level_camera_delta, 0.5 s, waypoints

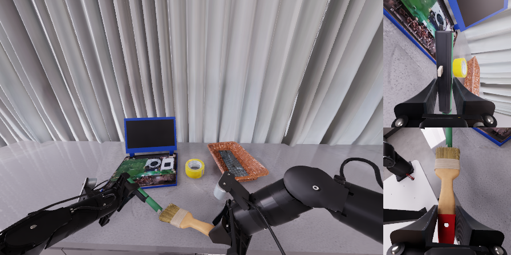R 57 330 153, -65 76 7, 46 31 84, 27. L -209 349 277, 34 48 81, 43 -84 32, 23. Camera 472, 0 37 93, 100 0 0

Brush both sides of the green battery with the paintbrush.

R439464555505492503473 L500500500500500499477
